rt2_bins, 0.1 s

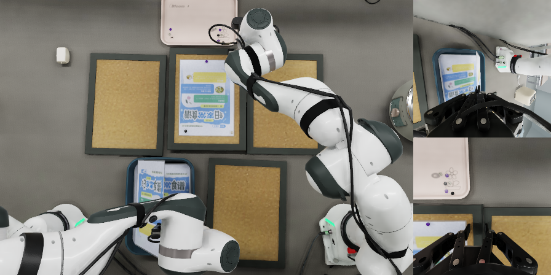R 616 -150 54, -1 0 -100, -2 -100 0, 42. L 25 140 237, 3 56 -83, 1 83 56, 2. Camera 209 -1 1267, 9 0 -100, 0 -100 0

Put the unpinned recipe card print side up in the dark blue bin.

0 128 128 128 128 128 128 135 127 129 121 127 129 129 255
